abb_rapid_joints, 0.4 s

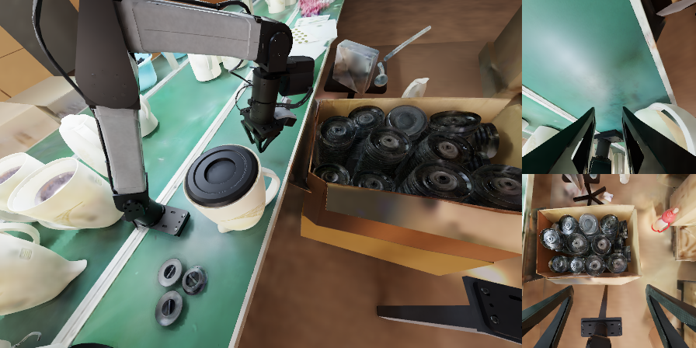R joints -14 77 98 -84 -7 -11, 275 -448 322, 48 0 -88, -1 -100 -1, 98. L joints -49 121 101 -84 -6 -11, 244 152 94, -8 26 -96, -63 -76 -15, 38. Camera -87 -17 441, 53 30 -79, 28 -94 -17
T_ROB_R: MoveAbsJ [-13.7,76.6,98.4,-83.7,-6.6,-11.3], vmax, fine, tool0;
T_ROB_R: g_MoveTo 98.2;
T_ROB_L: MoveAbsJ [-48.5,121.4,100.9,-83.9,-6.4,-10.6], vmax, fine, tool0;
T_ROB_L: g_MoveTo 37.9;

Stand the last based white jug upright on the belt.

T_ROB_L: MoveAbsJ [-55.0,125.2,110.9,-87.1,-1.0,-14.6], vmax, fine, tool0;
T_ROB_L: g_MoveTo 38.5;
